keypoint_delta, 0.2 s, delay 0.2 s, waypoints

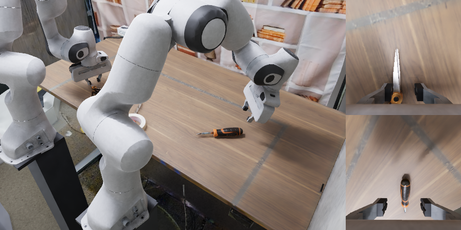R 302 731 851, -36 93 -2, 5 0 -100, 56. L -397 816 1199, 0 100 0, 82 0 58, 37. Camera 845, 0 66 75, 100 -1 0

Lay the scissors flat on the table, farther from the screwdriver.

R500500500500500504501500496 L498415497503500502495500497
